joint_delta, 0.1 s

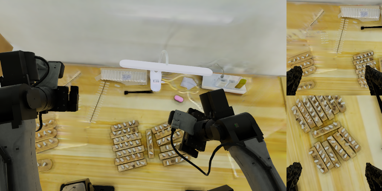R joints 18 71 65 -70 -21 -53, 207 -95 179, 10 42 -90, 96 -27 -2, 94. L joints 13 78 98 -85 6 11, 273 281 292, 43 0 -90, 2 -100 0, 94. Camera 52 34 854, 39 1 -92, 5 -100 1

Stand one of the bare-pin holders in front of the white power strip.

R580539477544465415500
